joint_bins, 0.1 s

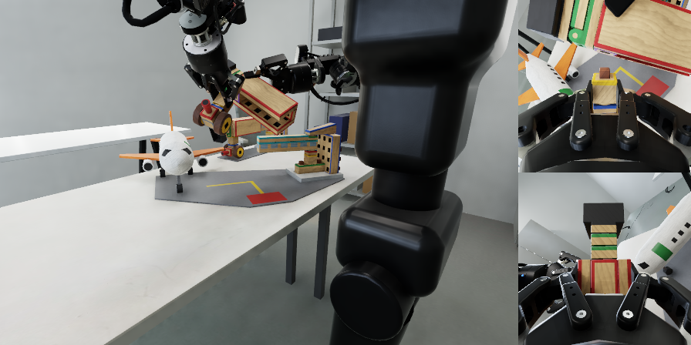R joints 48 -33 14 110 -67 -17 -6, 379 28 289, 58 80 -15, 42 -45 -79, 64. L joints -92 58 15 -109 110 -13 -14, 372 119 261, 38 -63 -68, -92 -25 -29, 31. Camera -131 587 296, 62 -73 -29, -77 -64 0

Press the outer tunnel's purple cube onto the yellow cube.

128 130 128 128 128 128 127 68 128 128 128 128 128 128 128 0
